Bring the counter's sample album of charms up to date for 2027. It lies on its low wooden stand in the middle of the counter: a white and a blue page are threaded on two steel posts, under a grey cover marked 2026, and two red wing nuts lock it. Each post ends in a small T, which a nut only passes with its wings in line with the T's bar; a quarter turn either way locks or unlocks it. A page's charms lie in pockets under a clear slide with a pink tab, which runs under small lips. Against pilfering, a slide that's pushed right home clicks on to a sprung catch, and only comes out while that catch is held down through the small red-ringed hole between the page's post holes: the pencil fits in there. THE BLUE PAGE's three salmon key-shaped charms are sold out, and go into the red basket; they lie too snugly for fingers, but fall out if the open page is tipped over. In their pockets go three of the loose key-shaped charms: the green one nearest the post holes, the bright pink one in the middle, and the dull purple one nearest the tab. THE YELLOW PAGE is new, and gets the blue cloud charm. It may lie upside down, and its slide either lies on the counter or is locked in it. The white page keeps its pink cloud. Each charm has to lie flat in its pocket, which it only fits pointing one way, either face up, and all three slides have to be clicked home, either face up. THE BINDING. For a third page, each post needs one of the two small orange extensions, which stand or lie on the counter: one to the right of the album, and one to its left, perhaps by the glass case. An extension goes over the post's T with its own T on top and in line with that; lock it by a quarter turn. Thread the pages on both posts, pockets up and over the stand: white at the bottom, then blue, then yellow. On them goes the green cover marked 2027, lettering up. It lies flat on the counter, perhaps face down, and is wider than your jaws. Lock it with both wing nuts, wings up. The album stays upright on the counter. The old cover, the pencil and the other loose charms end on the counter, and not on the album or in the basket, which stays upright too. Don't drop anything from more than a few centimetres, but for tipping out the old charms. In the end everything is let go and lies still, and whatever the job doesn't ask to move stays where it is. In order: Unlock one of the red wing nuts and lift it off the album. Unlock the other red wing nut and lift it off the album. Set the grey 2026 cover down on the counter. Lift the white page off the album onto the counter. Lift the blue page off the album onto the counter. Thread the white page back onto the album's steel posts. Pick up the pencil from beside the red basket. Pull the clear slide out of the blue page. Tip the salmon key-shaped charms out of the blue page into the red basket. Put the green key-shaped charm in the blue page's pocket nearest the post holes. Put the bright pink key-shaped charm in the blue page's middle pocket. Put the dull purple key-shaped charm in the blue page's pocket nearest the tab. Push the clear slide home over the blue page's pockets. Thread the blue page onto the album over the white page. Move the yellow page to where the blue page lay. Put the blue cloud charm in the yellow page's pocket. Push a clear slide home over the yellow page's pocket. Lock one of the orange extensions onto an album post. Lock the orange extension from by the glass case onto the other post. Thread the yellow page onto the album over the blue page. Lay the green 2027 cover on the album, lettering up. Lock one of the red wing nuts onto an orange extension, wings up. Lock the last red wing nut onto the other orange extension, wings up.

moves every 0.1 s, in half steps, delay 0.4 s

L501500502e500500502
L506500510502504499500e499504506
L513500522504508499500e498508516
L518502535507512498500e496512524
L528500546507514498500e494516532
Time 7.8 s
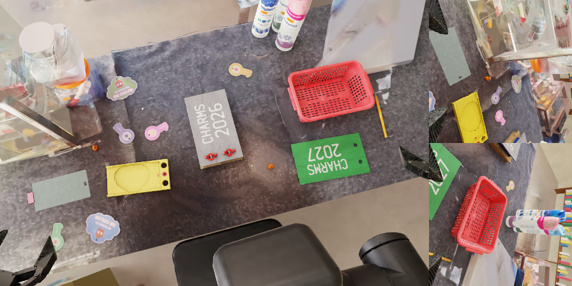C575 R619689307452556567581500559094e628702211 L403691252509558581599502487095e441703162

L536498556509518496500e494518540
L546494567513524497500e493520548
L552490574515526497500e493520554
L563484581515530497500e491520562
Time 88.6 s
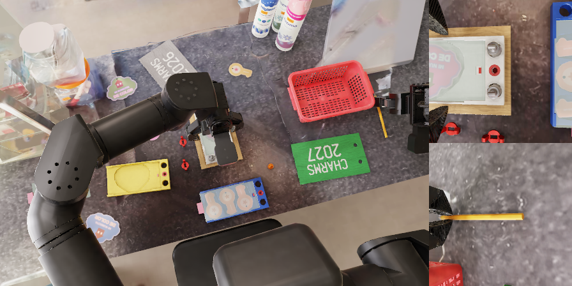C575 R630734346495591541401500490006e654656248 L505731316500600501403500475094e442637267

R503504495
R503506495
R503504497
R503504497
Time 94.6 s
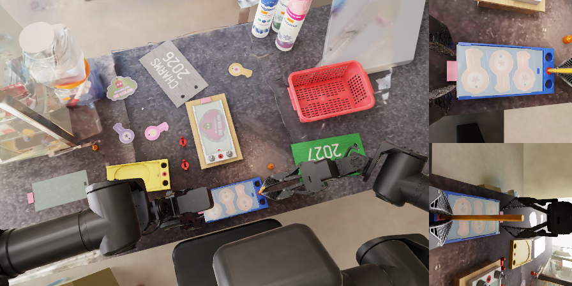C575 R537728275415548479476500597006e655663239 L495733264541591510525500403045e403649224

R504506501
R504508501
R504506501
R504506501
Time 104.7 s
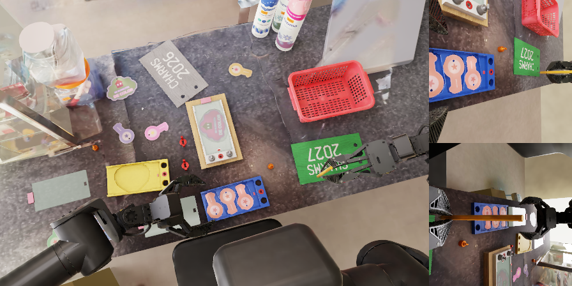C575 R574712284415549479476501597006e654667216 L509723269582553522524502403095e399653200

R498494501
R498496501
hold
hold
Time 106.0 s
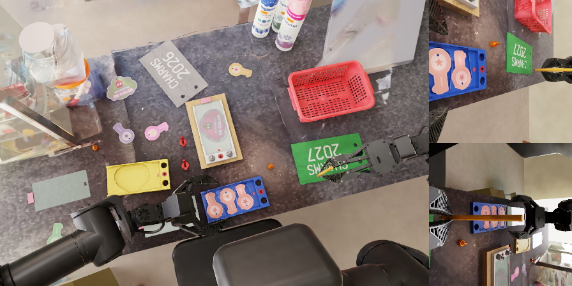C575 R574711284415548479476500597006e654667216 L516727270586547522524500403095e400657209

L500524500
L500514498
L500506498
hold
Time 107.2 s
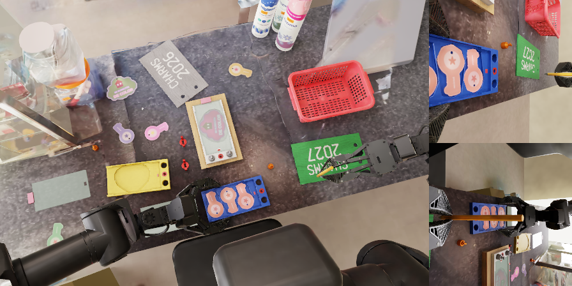C575 R574711284415548479476500597006e654667216 L517736270585547525528500404088e401660212

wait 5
L500472500
L500446500
L512416517
L522404530503500497490
L546402556506498493490
L563412579508496492490
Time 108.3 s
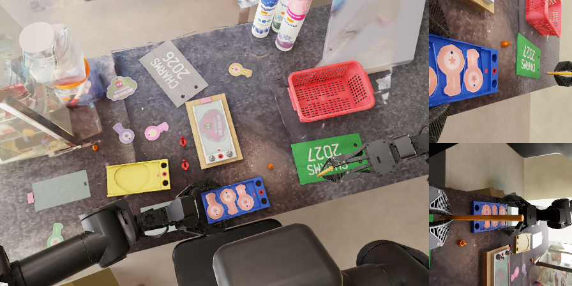C575 R574711284415548479476500597006e654667216 L517733269585548524528499404088e401659211

L579436591508496492490
L580462602506494491490
L586474603507494489490
L586478603507494489490
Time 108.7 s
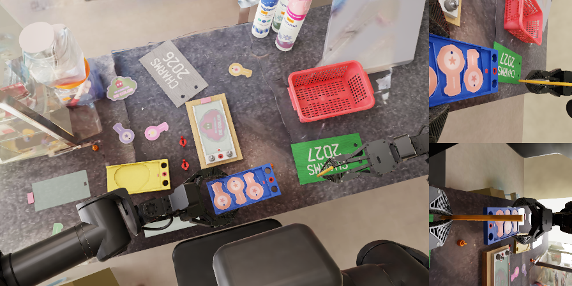C575 R574711284415548479476500597006e654667216 L524716277586545526530498405088e401655216

L587478601505494489490
L586474603505492489490
L586470605505492489490
L586466603505492489490
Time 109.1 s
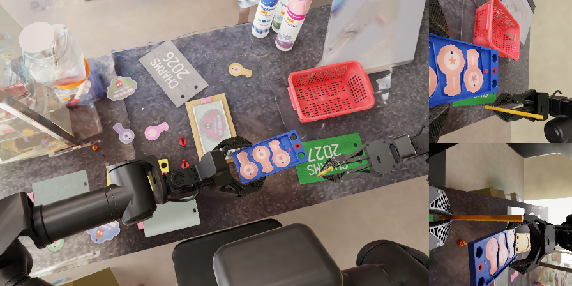C575 R574711284415548479476500597006e654667216 L540709297587538532535500406088e411657238

L586462605505492489490
L586458603505492489490
L582454602507492489490
L581454598507494487490
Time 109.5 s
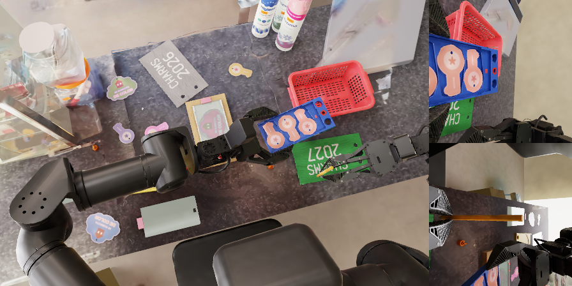C575 R574711284415548479476500597006e654667216 L558705317588531537539500408088e427661255

L570460585505494489490
L556468573504494493490
L538474548503496495490
L522480530505498497490
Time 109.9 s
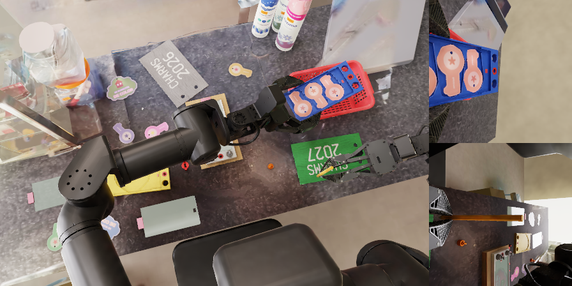C575 R574711284415548479476500597006e654667216 L575698338587523543544500410088e445664266

L509488514521502507490
L502490507535506517490
L501494504547510526490
L501492504555510528490
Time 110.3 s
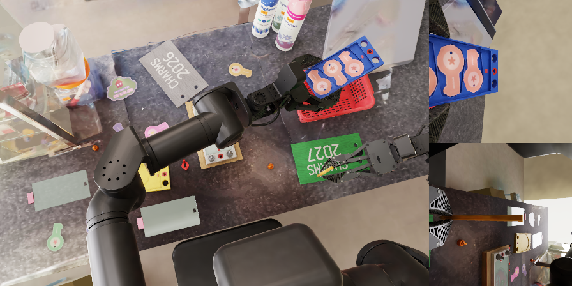C575 R574711284415548479476500597006e654667216 L585693350587518546547501412088e459665270

L501494502557510528490
L500496502556512530490
L499494504556512530490
L499494504556510530490e503482503
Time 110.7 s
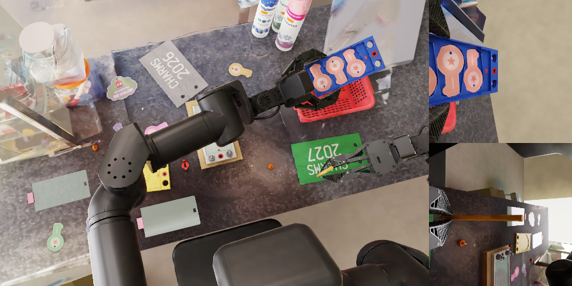C575 R574711284415548479476500597006e654667216 L586692351587518546539532414088e461662271

L501496502556510530490e503484503
L502490500555512528490
L502492500555512530490
L501494504556510530490
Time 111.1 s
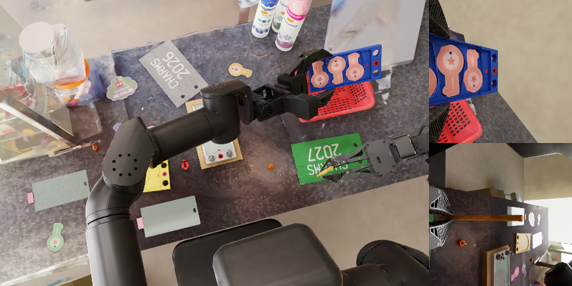C575 R574711284415548479476500597006e654667216 L586693351587518546520572434088e462656273

L501494502558512531490e504486501
L502496499556512530490e500492500
L500494502553510527490
L502494500555512530490
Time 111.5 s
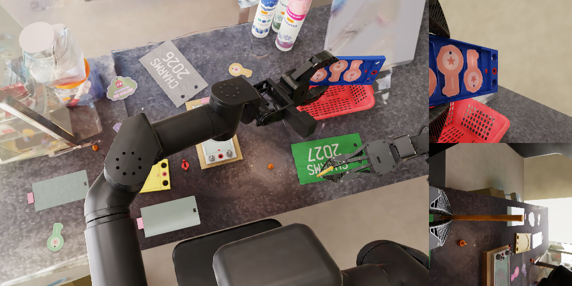C575 R574711284415548479476500597006e654667216 L586692351587517547498595469088e463652273

L504494499555512530490
L502496500553510527490
L502496500538506520490
L502498500525504514490
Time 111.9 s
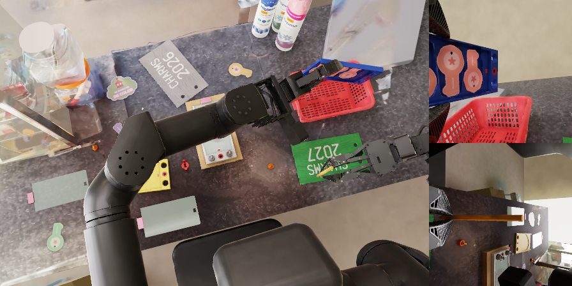C575 R574711284415548479476500597006e654667216 L586692351587518546474596512088e464649274

L502496499513504507490
L502496500
L501496502
L499494504
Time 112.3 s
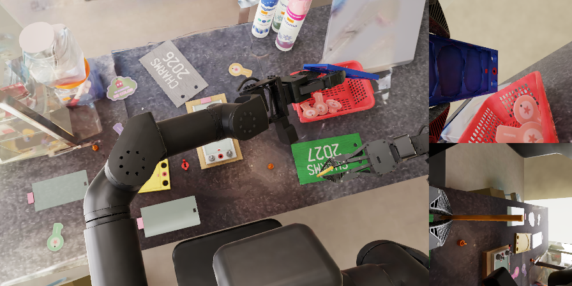C575 R574711284415548479476500597006e654667216 L586692351587518547460580544088e464649274

L501494502
L501494502
L501494502
L501494502
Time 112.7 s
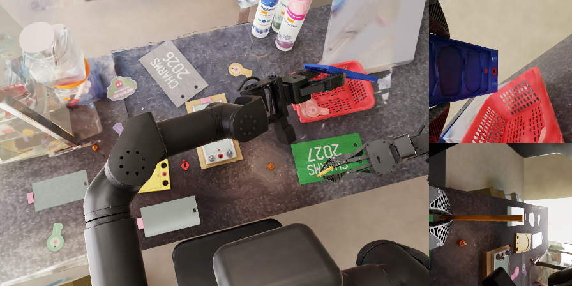C575 R574711284415548479476500597006e654667216 L586692351587518546459578547088e464649274

L501494502
L501494502
hold
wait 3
L500500500484496490490
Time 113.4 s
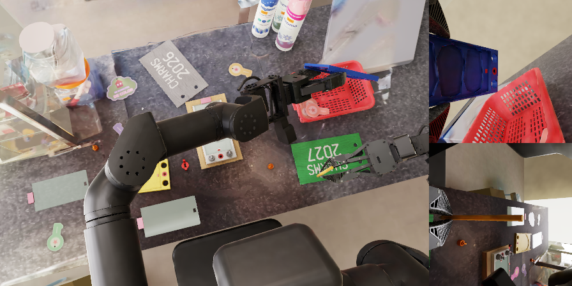C575 R574711284415548479476500597006e654667216 L586692351587518546459578547088e464649274

L500500500467492482490
L498502501449488473490
L498500501438486466490e484556490
L498500501435486464490e486566488
L498500501431486461490
L498500501431486461490
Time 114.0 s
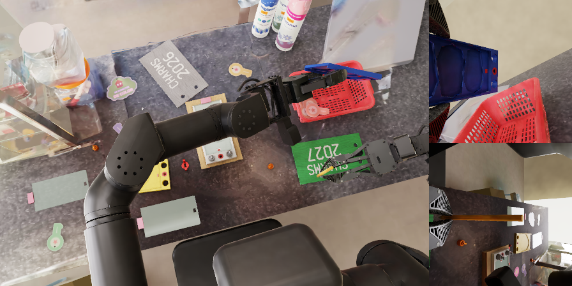C575 R574711284415548479476500597006e654667216 L586692351587518546465588531088e463652273

L498500501433486461490
L498502500433486463490
L498502501431486463490
L498500493435488464490
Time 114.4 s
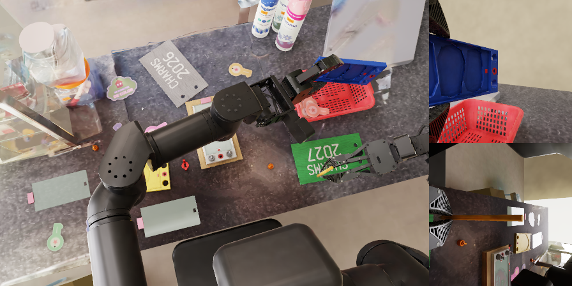C575 R574711284415548479476500597006e654667216 L586692351587518546489598482088e461662271

L495504488438488466490
L477512468452492478490
L461516449466496488490
L440526426474500496490
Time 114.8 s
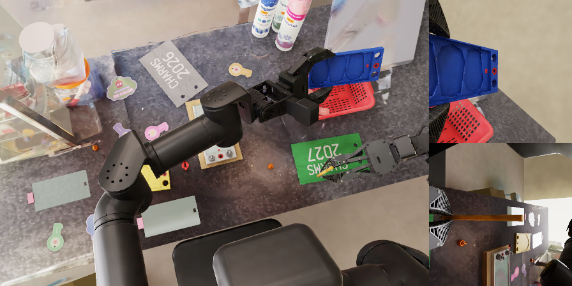C575 R574711284415548479476500597006e654667216 L586692351587518546518576437088e460671268

L428530408479502501490
L419534400481502502490
L420532396481504502490
L419534394479504503490
